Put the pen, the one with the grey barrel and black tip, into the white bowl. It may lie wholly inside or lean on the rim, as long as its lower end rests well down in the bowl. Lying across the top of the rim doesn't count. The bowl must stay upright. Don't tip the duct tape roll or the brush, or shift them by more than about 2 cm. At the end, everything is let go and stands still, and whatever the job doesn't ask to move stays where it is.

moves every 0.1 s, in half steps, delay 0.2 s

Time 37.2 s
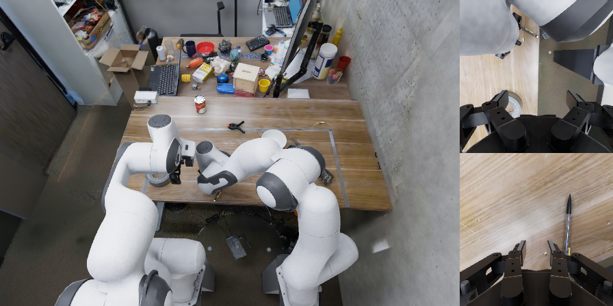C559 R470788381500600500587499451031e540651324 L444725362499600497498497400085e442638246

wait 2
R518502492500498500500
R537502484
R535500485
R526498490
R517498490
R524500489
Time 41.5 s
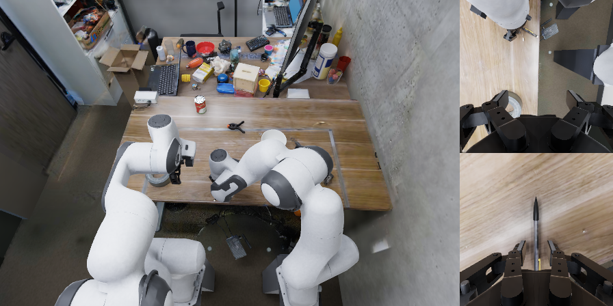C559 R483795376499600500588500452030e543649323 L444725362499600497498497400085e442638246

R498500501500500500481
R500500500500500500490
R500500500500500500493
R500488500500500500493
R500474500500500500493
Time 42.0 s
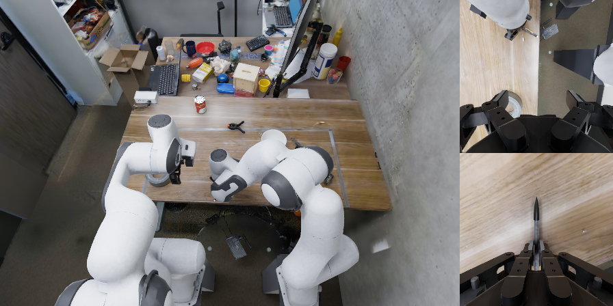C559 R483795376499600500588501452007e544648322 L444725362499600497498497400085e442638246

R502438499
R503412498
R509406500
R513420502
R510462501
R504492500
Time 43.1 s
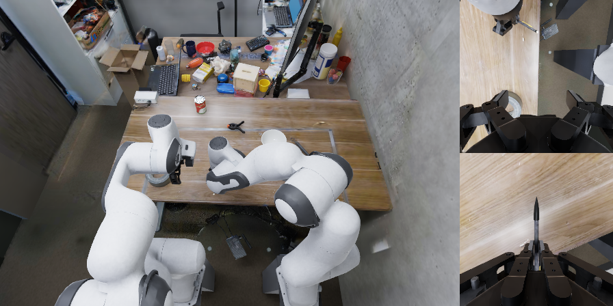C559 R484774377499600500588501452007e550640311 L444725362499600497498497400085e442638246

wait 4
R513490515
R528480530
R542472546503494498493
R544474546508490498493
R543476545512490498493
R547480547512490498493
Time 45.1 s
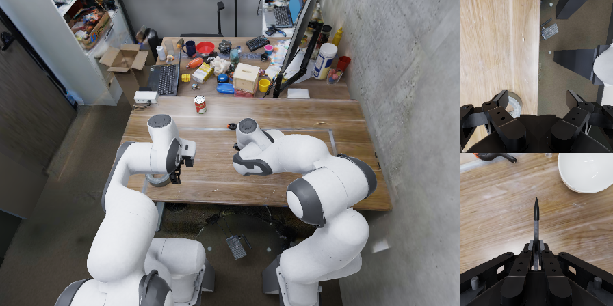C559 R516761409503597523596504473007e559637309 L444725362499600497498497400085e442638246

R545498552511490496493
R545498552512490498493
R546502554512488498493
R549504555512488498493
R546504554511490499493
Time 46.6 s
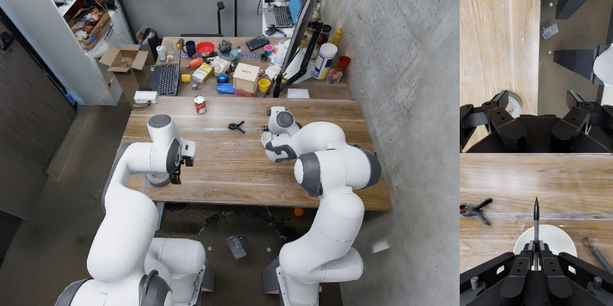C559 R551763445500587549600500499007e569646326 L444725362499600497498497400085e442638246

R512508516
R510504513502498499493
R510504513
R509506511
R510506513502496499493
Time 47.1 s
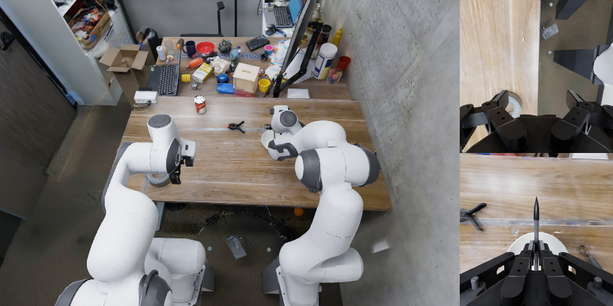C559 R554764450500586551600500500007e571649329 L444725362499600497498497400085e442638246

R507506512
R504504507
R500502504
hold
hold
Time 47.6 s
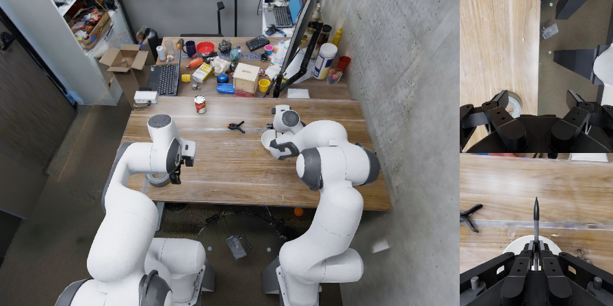C559 R556765451500586551600499502007e572650331 L444725362499600497498497400085e442638246

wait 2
R495526503
R491544505
R489550504
R494534506
R501520502
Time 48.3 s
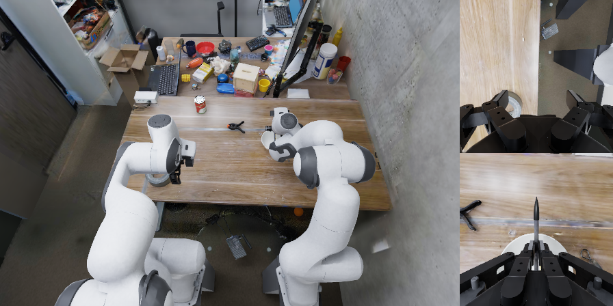C559 R555772452499586551600500503007e570653334 L444725362499600497498497400085e442638246

R501520502
R498520501
R499516503
R498512501
R498512501
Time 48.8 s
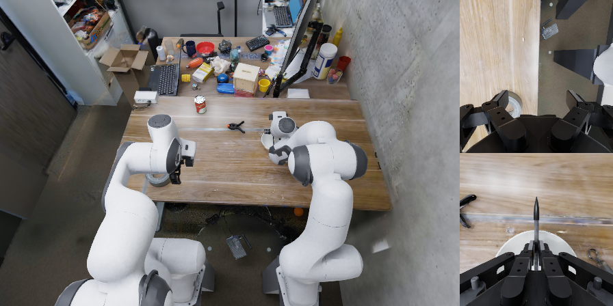C559 R555778452499586551600499502007e568657338 L444725362499600497498497400085e442638246

R498510501
R499508503
R501506502
R501504502
R500502500
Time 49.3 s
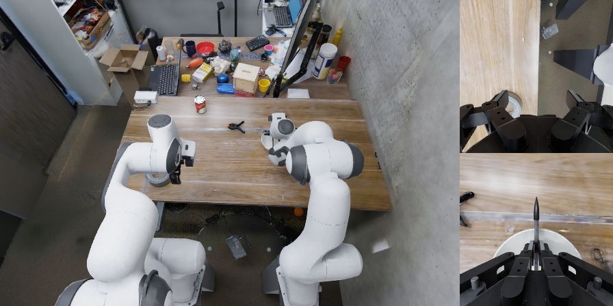C559 R554780452499586551600499502007e567658339 L444725362499600497498497400085e442638246

hold
hold
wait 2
R500500500501502502515
R500500500499500503515
R499500498500500500515
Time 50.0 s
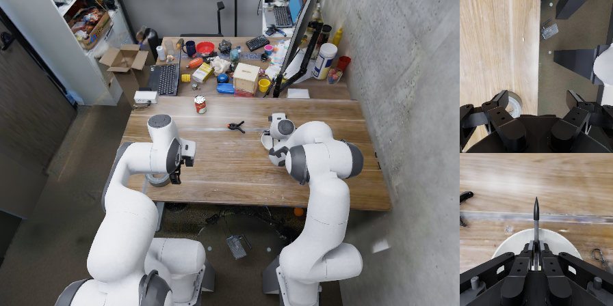C559 R554781452499586552600500502007e567659339 L444725362499600497498497400085e442638246

R501498497500500500506
R497486495
R500474491
R504440482498500501540
R503414473498500501540
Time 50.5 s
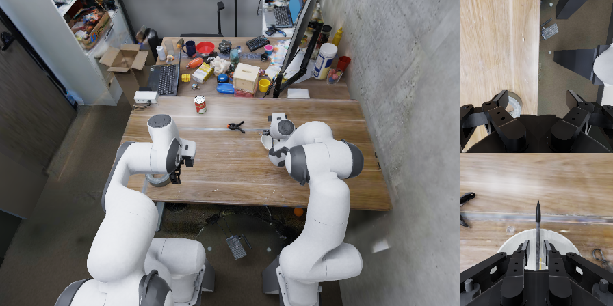C559 R554779452499585552600500502022e567657338 L444725362499600497498497400085e442638246

R503396469497500499540
R502398467497500499540
R499422473498500501540
R502440478498500501534
R502476487498500501526
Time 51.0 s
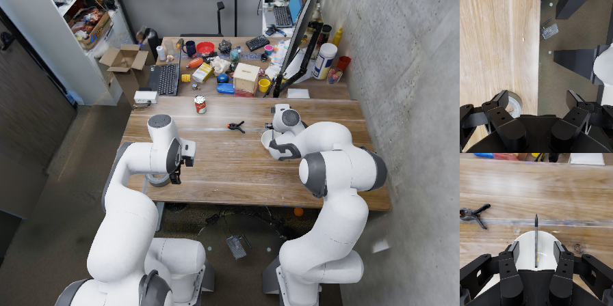C559 R555756446500586552600500502055e572645324 L444725362499600497498497400085e442638246

R500494496500500500518
R499504498500500500509
hold
hold
hold
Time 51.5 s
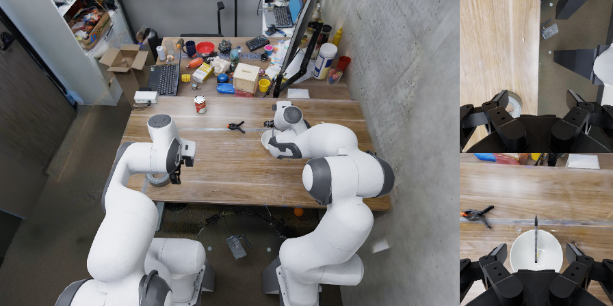C559 R555751444500586551600500502085e572641318 L444725362499600497498497400085e442638246

hold
hold
hold
hold
hold
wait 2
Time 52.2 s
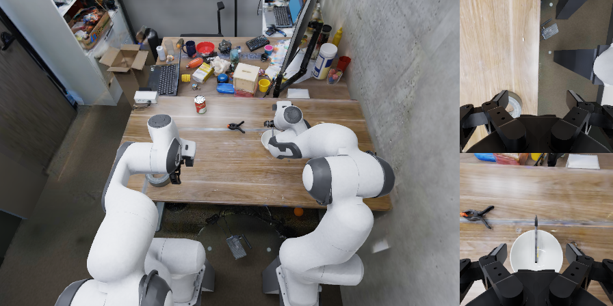C559 R555751444499586551600500501085e572641318 L444725362499600497498497400085e442638246

hold
hold
hold
hold
hold
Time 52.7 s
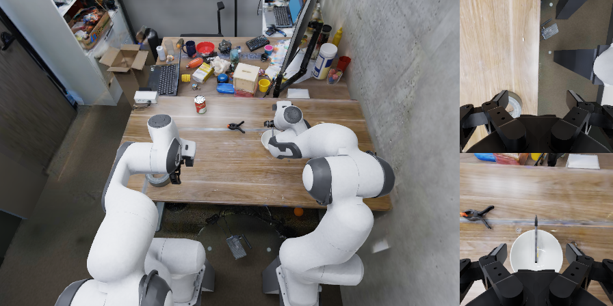C559 R555751444500586551600500501085e572641318 L444725362499600497498497400085e442638246

done
